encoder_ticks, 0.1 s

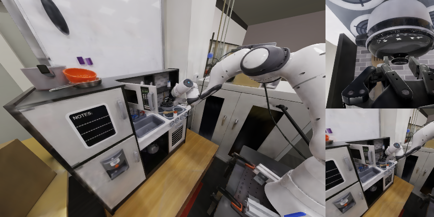R joints -36 50 27 -84 -92 174 70, 840 -137 91, 76 -13 -64, 16 99 -1, 44. Camera 227 451 464, 67 -57 -48, -67 -74 -4
1641,2618,2350,1092,1002,4023,2841,44

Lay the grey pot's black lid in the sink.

1636,2616,2357,1086,1022,4021,2820,3
